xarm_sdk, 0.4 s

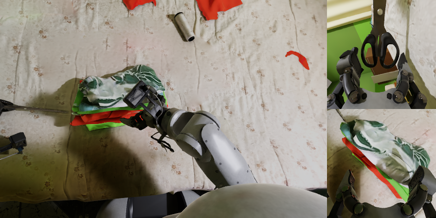R 377 145 138, 51 61 -61, 77 -64 1, 121. L 395 556 65, 96 -21 -17, -12 22 -97, 81. Camera 148 198 854, 28 -19 -94, -6 -98 18
right.set_servo_cartesian([377.4, 145.3, 137.8, 179.4, -52.5, 50.6])
right.set_gripper_position(850)
left.set_servo_cartesian([394.8, 556.5, 64.7, -99.9, 10.9, -104.0])
left.set_gripper_position(569)

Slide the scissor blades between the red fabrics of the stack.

right.set_servo_cartesian([377.8, 148.7, 129.3, 179.4, -52.6, 50.7])
right.set_gripper_position(844)
left.set_servo_cartesian([394.7, 556.4, 64.5, -99.9, 10.9, -104.1])
left.set_gripper_position(284)
